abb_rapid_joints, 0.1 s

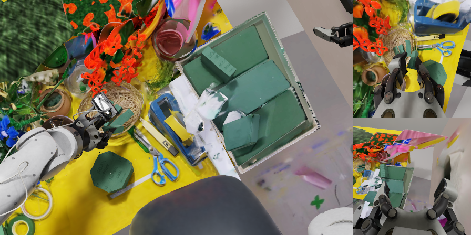R joints -56 30 47 -110 14 -15 11, 447 -473 383, 81 21 -55, 27 -96 3, 121. L joints -5 -42 27 -98 19 -15 -20, 430 105 151, 21 -56 -80, -95 -32 -3, 19. Camera 180 4 1281, 18 -7 -98, -35 -94 0
T_ROB_R: MoveAbsJ [-56.2,30.2,47.2,-109.5,13.6,-15.0,11.0], vmax, fine, tool0;
T_ROB_R: g_MoveTo 120.6;
T_ROB_L: MoveAbsJ [-5.2,-42.1,27.2,-98.2,18.9,-15.5,-20.5], vmax, fine, tool0;
T_ROB_L: g_MoveTo 18.5;

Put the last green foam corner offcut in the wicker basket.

T_ROB_L: MoveAbsJ [6.4,-39.5,24.3,-90.1,23.2,-14.1,-1.8], vmax, fine, tool0;
T_ROB_L: g_MoveTo 0.0;
